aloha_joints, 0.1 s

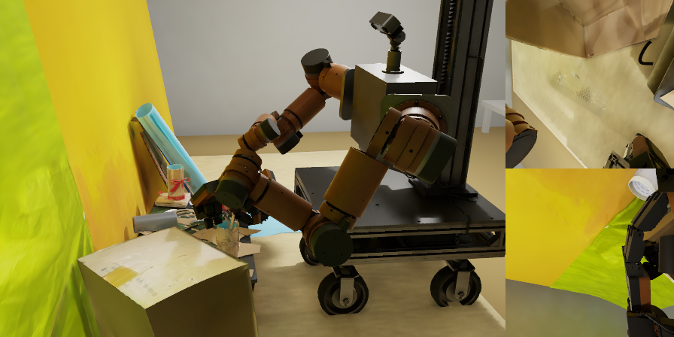R joints 153 -100 32 51 85 -41 14, 462 112 186, 88 44 20, 45 -89 -3, 0, tips -100 -87 134, -86 -93 125, -43 -76 99, -37 -90 42, -19 -109 36. L joints -116 -79 -112 97 -50 -93 -139, 447 225 184, -51 31 -81, 76 -27 -58, 151, tips -95 46 167, -181 205 115, -158 229 110, -37 91 42, -19 109 34. Camera 561 1713 911, -10 -93 -34, -99 10 0
[-2.017, -1.381, -1.958, 1.701, -0.880, -1.631, -2.432, 1.00, -0.095, 0.046, 0.167, -0.181, 0.205, 0.115, -0.158, 0.229, 0.110, -0.037, 0.091, 0.042, -0.019, 0.109, 0.034, 2.676, -1.745, 0.555, 0.889, 1.486, -0.710, 0.249, 0.00, -0.100, -0.087, 0.134, -0.086, -0.093, 0.125, -0.043, -0.076, 0.099, -0.037, -0.090, 0.042, -0.019, -0.109, 0.036]

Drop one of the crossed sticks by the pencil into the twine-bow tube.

[-2.017, -1.381, -1.958, 1.701, -0.880, -1.631, -2.432, 0.99, -0.094, 0.047, 0.167, -0.181, 0.205, 0.114, -0.158, 0.229, 0.109, -0.037, 0.091, 0.042, -0.019, 0.110, 0.034, 2.676, -1.745, 0.555, 0.889, 1.486, -0.710, 0.249, 0.00, -0.099, -0.087, 0.134, -0.086, -0.094, 0.125, -0.043, -0.076, 0.099, -0.038, -0.091, 0.042, -0.019, -0.109, 0.035]
